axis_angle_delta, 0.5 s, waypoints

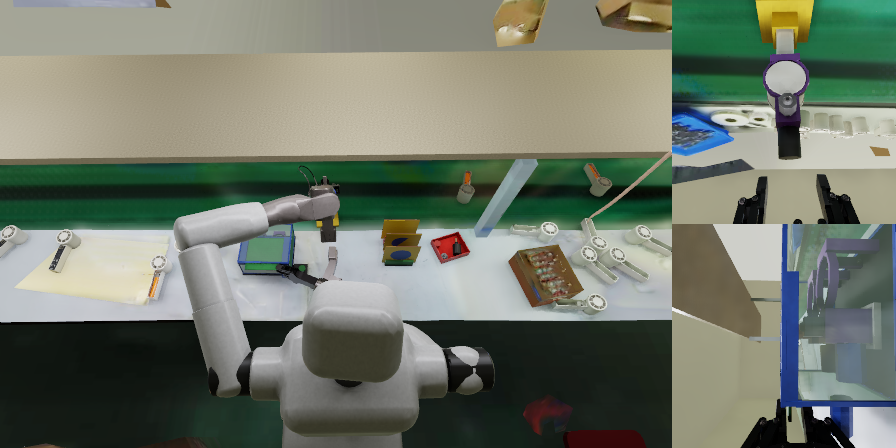R 384 207 91, 41 91 -1, 0 -1 -100, 14. L 602 51 249, 71 3 -70, -6 100 -2, 46. Camera -139 25 1234, 52 -1 -85, -1 -100 0

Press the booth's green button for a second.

right position: -2.7 -5.3 2.1; rotation: 0.57 -0.66 0.49 0.2; gripper: 1.6
left position: -3.1 1.5 -2.8; rotation: 0.67 0.26 -0.69 13.7; gripper: 0.0
